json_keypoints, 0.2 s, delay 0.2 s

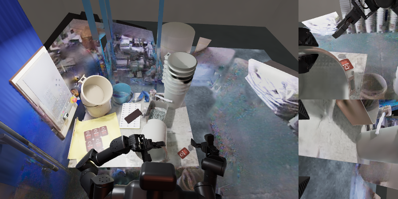R 477 -346 138, 77 22 -60, 27 -96 0, 108. L 349 -57 247, 32 -76 -57, -9 58 -81, 15. Camera -82 36 1256, 64 2 -77, 6 -100 2
{"right": {"points": [384.7, -372.6, 209.8, 459.8, -284.7, 138.2, 494.9, -407.5, 138.2]}, "left": {"points": [311.0, 33.6, 315.9, 347.7, -47.1, 233.1, 350.8, -67.4, 261.7]}}

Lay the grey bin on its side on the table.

{"left": {"points": [297.9, 33.3, 287.3, 336.0, -51.7, 211.0, 335.4, -63.8, 226.9]}}
